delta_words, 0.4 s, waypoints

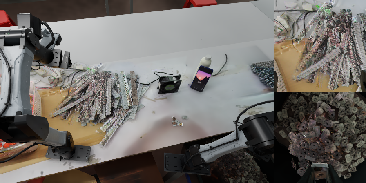R 606 872 239, 9 99 13, 75 2 -66, 16. L -319 519 501, 4 87 49, 100 0 -9, 98. Camera 842, 2 82 57, 100 -3 0

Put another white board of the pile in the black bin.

R right 92 down 125 near 5 tipaway 3 cw 19 tipright 5 close 6 L right 0 tipaway 0
